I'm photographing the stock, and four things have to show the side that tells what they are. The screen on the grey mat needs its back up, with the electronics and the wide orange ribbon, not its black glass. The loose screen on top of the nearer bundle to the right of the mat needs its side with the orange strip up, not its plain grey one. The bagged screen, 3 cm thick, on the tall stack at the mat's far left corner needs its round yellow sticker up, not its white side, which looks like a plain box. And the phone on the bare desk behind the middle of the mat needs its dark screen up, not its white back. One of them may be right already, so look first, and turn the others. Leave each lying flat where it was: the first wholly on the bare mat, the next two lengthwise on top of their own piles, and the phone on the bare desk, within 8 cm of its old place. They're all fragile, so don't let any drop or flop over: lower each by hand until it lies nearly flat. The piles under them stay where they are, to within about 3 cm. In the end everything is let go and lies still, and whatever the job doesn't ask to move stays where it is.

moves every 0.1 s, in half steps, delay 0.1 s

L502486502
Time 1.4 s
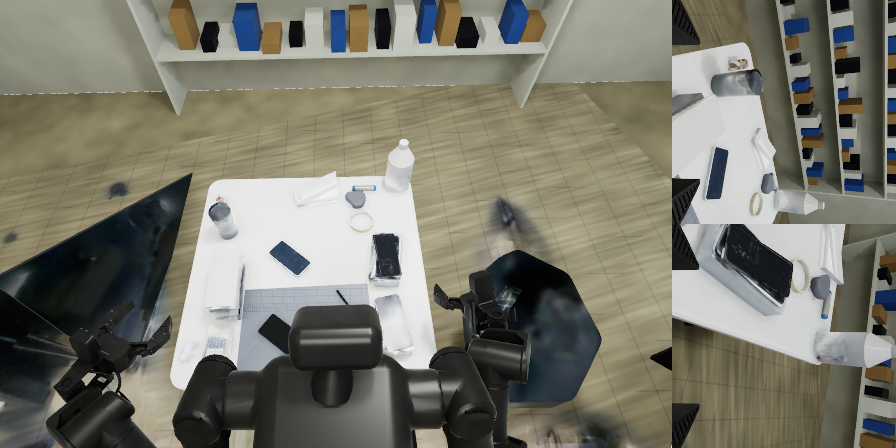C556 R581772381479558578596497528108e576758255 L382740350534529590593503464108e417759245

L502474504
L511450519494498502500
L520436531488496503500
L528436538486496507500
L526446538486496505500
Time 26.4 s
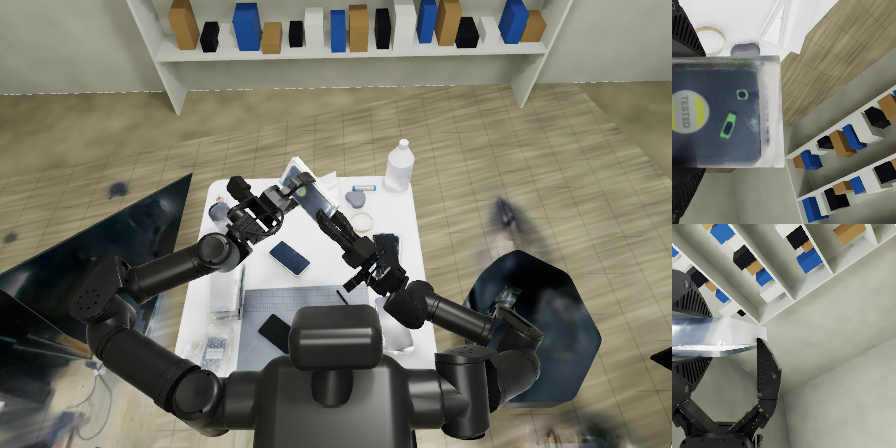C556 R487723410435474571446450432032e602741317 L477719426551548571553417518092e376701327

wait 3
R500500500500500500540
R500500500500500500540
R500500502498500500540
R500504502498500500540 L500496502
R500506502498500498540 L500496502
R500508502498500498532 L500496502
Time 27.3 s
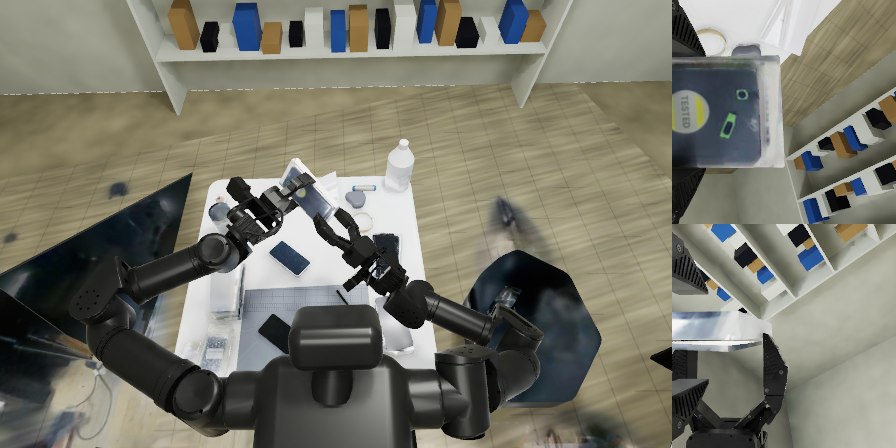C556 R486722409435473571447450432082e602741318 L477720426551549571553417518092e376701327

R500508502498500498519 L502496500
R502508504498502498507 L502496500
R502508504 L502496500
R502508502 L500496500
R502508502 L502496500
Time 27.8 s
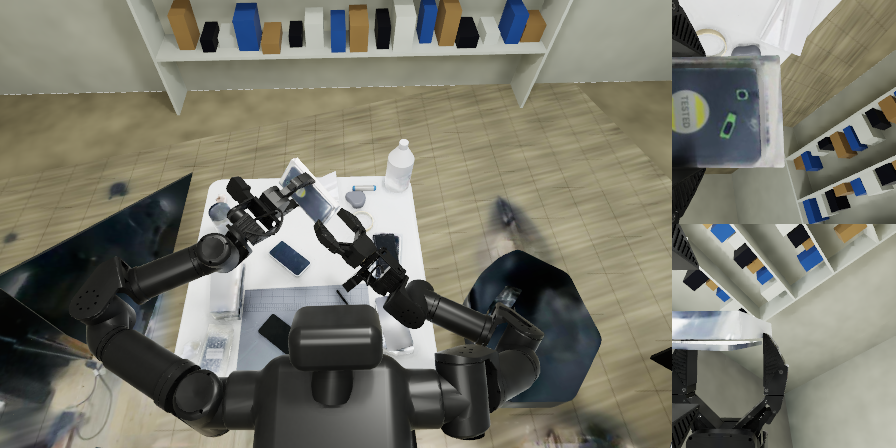C556 R486722409435473571447450432108e602741318 L477720426551549571553417518092e376701327

R502508502
R502510504
R502510504
R502510504
R502508502
R502508502
R502508502
R500508502
R500506502
R502508502
R502506502
R500506502
R500506502
R502508502
R502506502
R500506502
R500506502
R500508502
R502506502
R500506500
R500506500
R500506500
R500506502
R500506502
R502506500
R502506500
R500506502 L498504500500500502490e500500500
R500504502 L494516500498502506490e500498500
R502504502 L490534499493506512490e498496498
L482552501491508517490e496494496
L470564500491510521490e494492494
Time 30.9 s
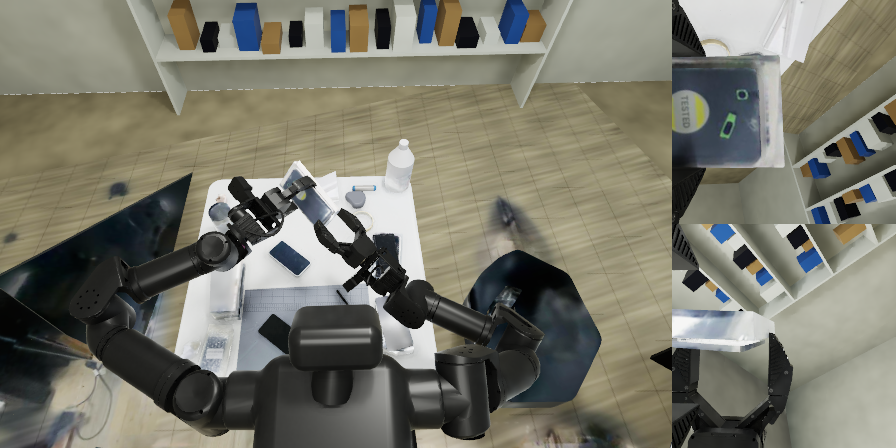C556 R486722410435474571446450432108e602741318 L476725426550553568559421518092e376700327

L460580494488512527490e494490492
L446590491484512531490e492490492
L435598484482514533490e493490490
L419600479480514533490e491490487
L406604470478514535490e491490487
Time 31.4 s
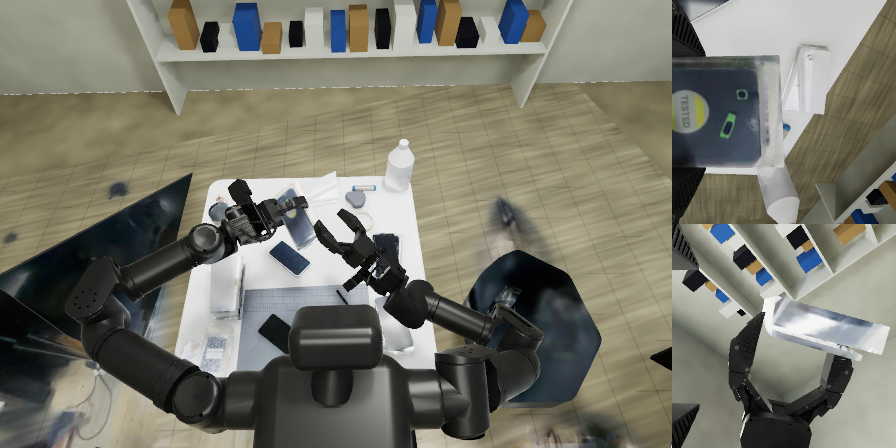C556 R486722410435474571446450432108e602741318 L465746422542573554579441518092e375698325

L394602462476514537490e491490487
L387598453476514535490e491490487
L381588447474514533490e491490487
L375580440472512532490e493492488
L377568439474512531490e493492488
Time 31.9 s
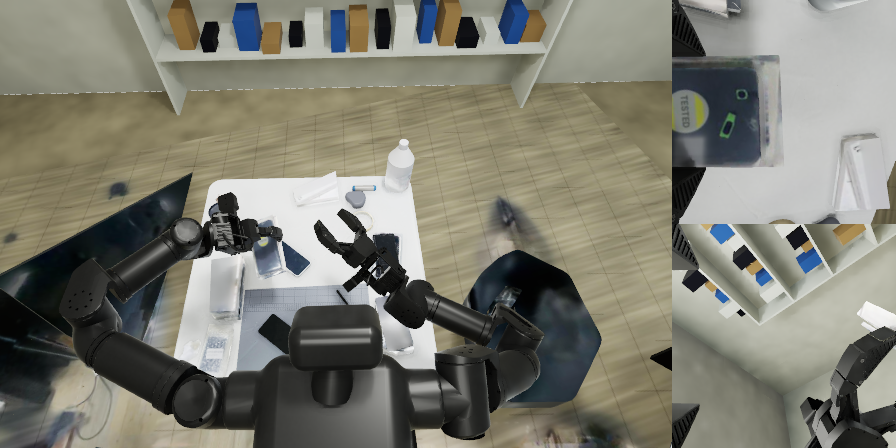C556 R486722410435474571446450432108e602741318 L439771409522593530595472515092e373696322

L384558437476512527490e493492488
L392546437477510523490e493494490
L405534444479508519490e495496490
L423524453483506515490e494496492
L442516464487504511490e496496494
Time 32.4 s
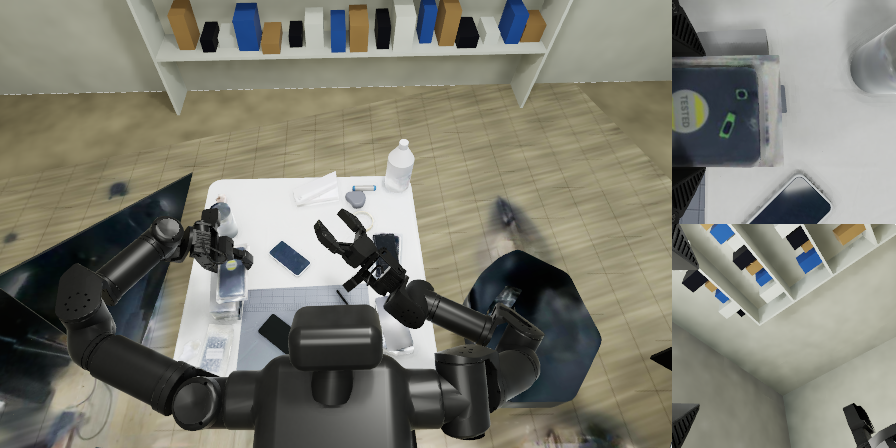C556 R486722410435474571446450432108e602741318 L412784393503600508600497507092e372695320

L463508478494502508490e496498494
L483502491e498500496
L494500496
hold
hold
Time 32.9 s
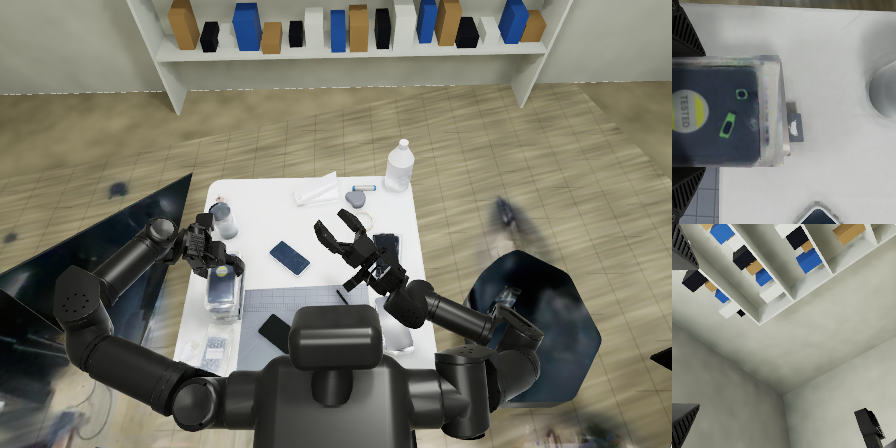C556 R487722410435474571446450432108e602741318 L407785390499600505600500506092e371694319

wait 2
L498512498
L500524498
L500522498
L502520496
L502518500
L502516498
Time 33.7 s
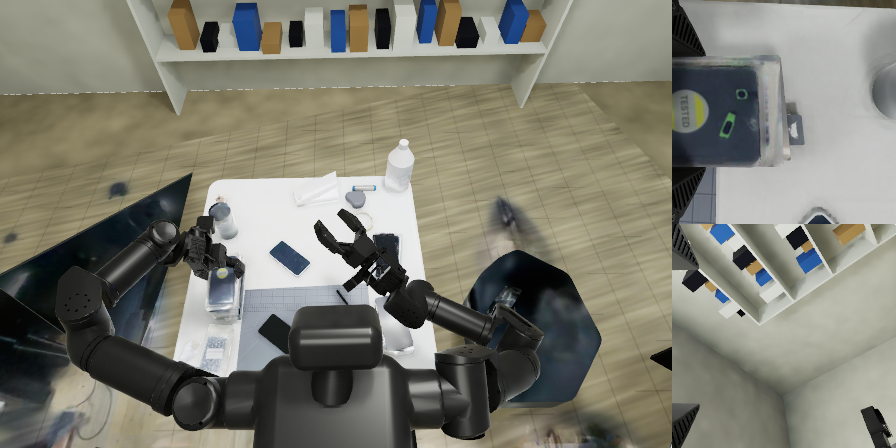C556 R487722410435474571446450432108e602741318 L407789390499600505600500506092e371695319

L500512498
L500506498498500500517
L500504498498500500517
L502504498498500500515
L502504498500500500508
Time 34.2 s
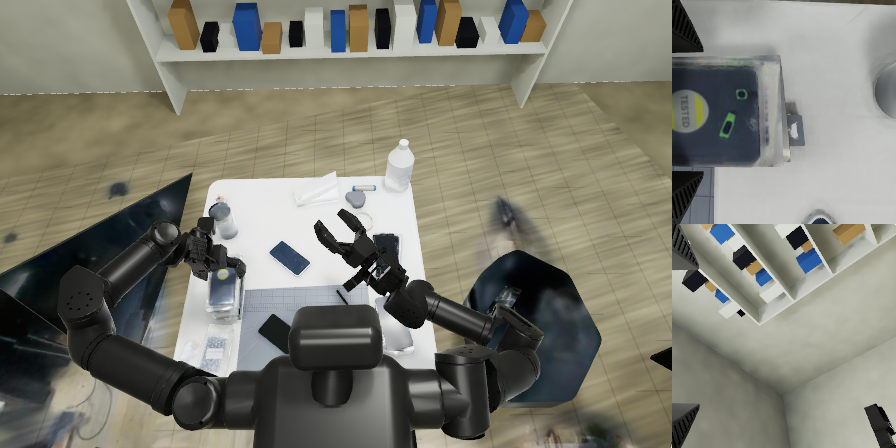C556 R487722410435474571446450432108e602741318 L407790391499600505600500506103e372696320

hold
hold
hold
hold
L500488496
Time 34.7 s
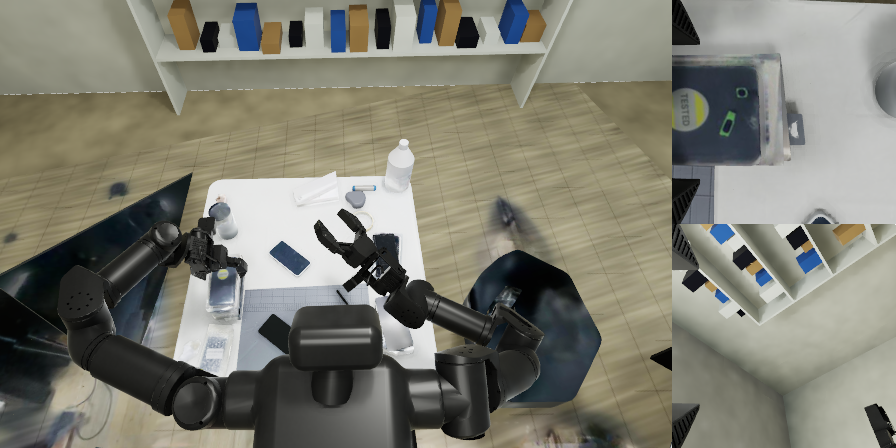C556 R487722410435474571446450432108e602741318 L407790390499600505600500506108e372695320

L504472496
L519450487500508500500
L531436480500514502500
L542434472500520502500
L546438467500522502500
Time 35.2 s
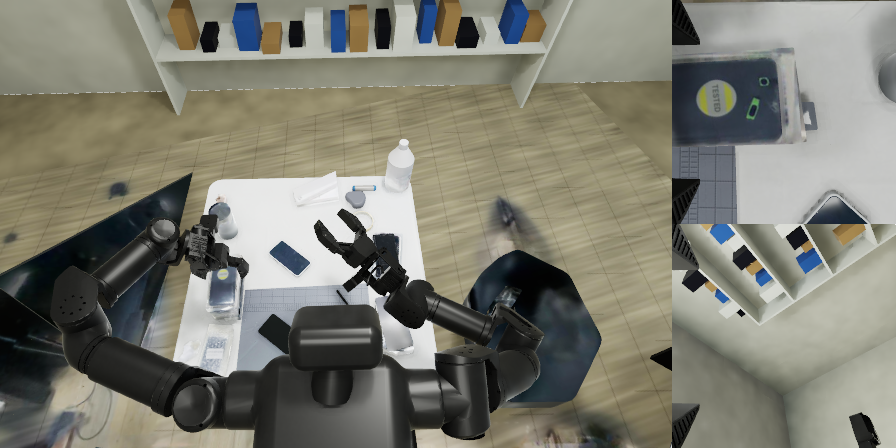C556 R487722410435474571446450432108e602741318 L411781386498600503600502500108e371693318

L542450468500516502500
L538458474500512502500
L521476485500506500500
L506490496
hold
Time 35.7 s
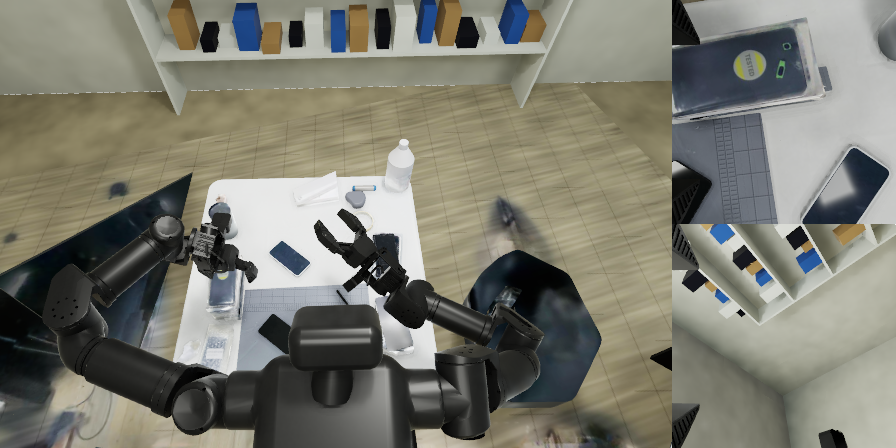C556 R487722410435474571446450432108e603740317 L419772380498600503599503489108e370690317

hold
hold
R503514488496494498500e512492493
R512548459483482489500e545466477
R523582417467468482500e579434457
R529588380459458480500e589410447
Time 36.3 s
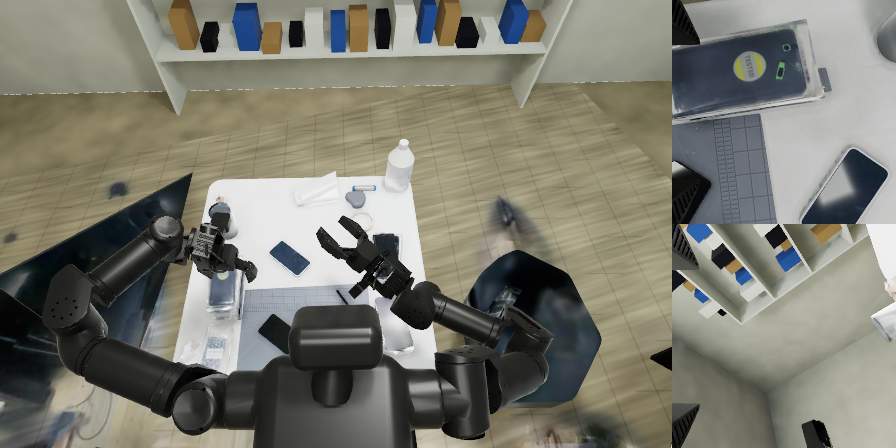C556 R488732402425487565451445433108e609735314 L419771380497600503599503489108e370690317

R526572365459460482500e575406448
R518538399473474488500e548432465
R507512454488488495500e519470485
R501502488
hold
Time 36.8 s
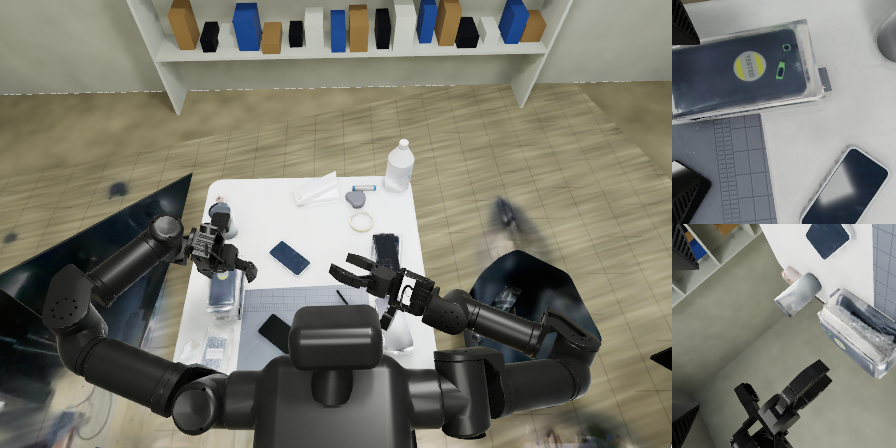C556 R492742382413506549459435436108e621721306 L419771380498600503599503489108e370690317

hold
hold
L502502500500502500500e502500502
L510506501502508502500e504498508
L520514501504516504500e509496517
L532522500504522506500e515494525
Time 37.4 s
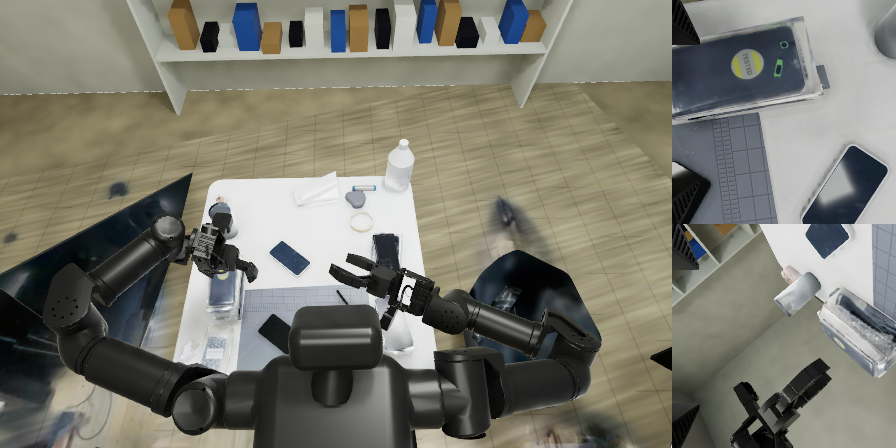C556 R492742382413506549459435436108e621721306 L420772380497600504599504486108e371690318

L540528496504530506500e518492531
L549532493504536506500e524490535
L551538487504542508500e528490540
L555542483503548510500e533488544
L559544478501554510500e539488548
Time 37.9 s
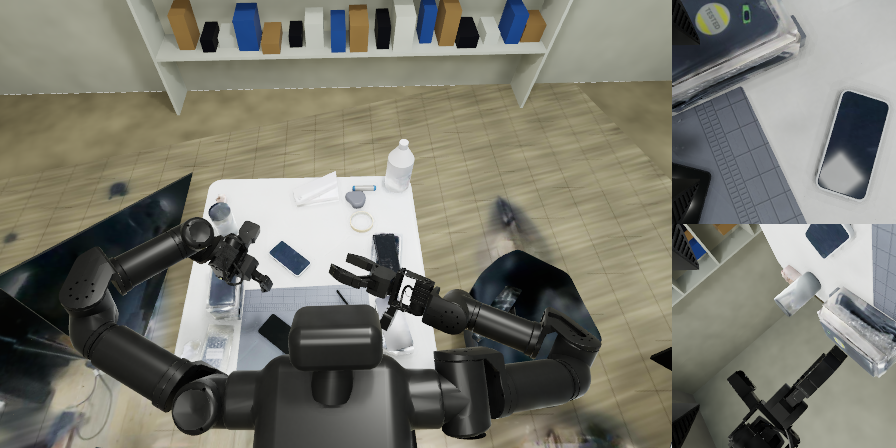C556 R492742382413506549459435436108e621721306 L431779380493599511590511457108e376688326

L560546470499558510500e543488549
L556548463499560510500e545488549
L553548457497564512500e549490547
L547546453495566514500e555490547
L543544450493566514500e557490546
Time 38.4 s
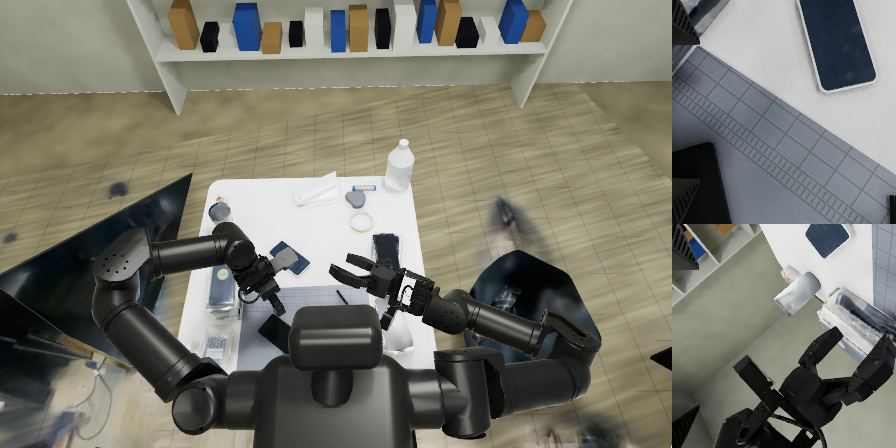C556 R492742382413506549459435436108e621721306 L445790373491598516554518418108e388684338

L535542446491566513500e560492542
L529538446491564515500e560492540
L523534447491562515500e562494536
L519530449489560517500e562496532
L511524451489556517500e560498530
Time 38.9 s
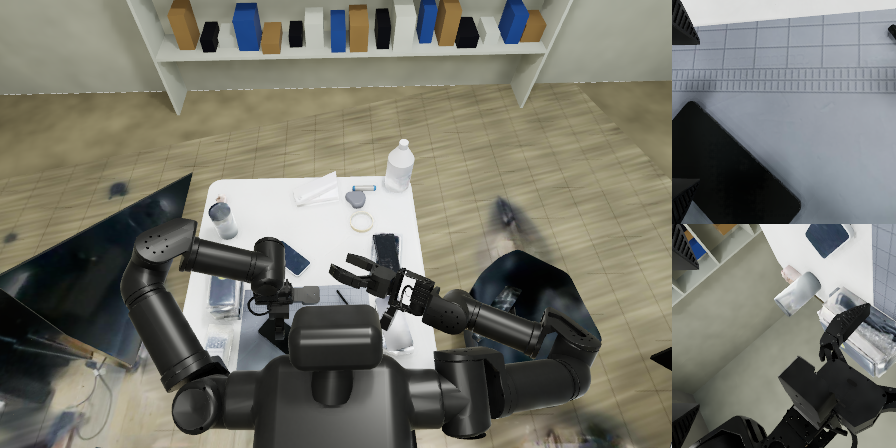C556 R492742382413506549459435436108e621721306 L453800361486598515493514401108e404682348

L511520457491554515500e557498523
L506516460491550515500e555498521
L504512464493544516500e553500517
L502510468495538514500e547500515
L502508472495532512500e539502510
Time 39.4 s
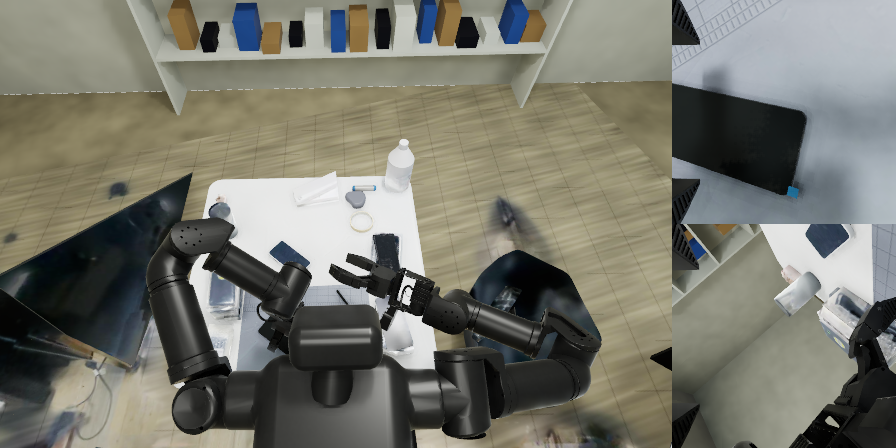C556 R492742382413506549459435436108e621721306 L454803353480597516455506411108e416681353

L501506478495526510500e532502508
L503506484496518508500e524502505
L501504488498510504500e514502503
L502502494e506502502
L502502496
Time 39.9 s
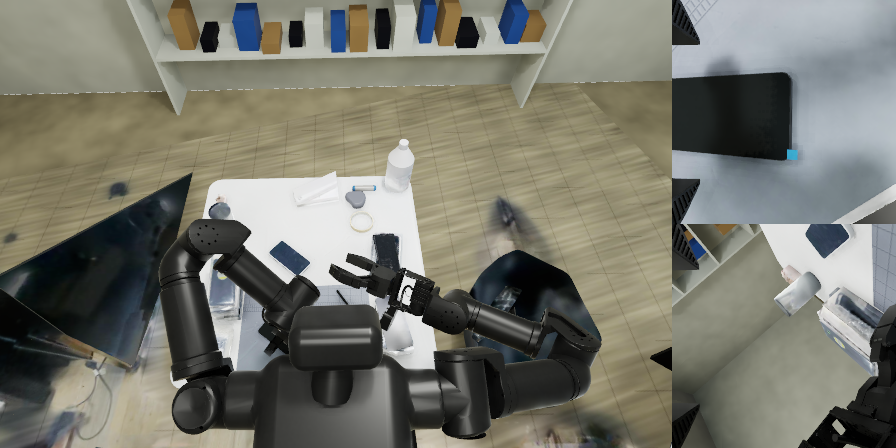C556 R492742382413506549459435436108e621721306 L455804349477596517441500419108e422681355

hold
hold
hold
hold
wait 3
L500504500500500500483
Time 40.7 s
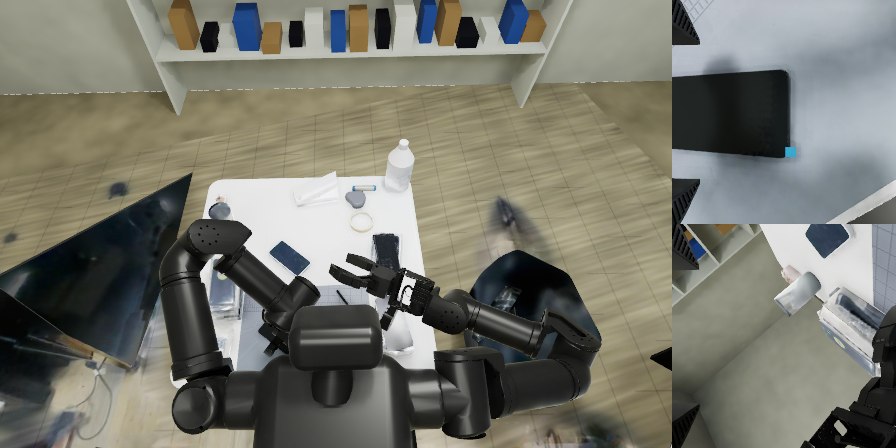C556 R492742382413506549459435436108e621721306 L455804349477596517441500420108e422681355

L498506502500500500483
L496508502500500500486
L496508500500500500493
L496508498
L496508500
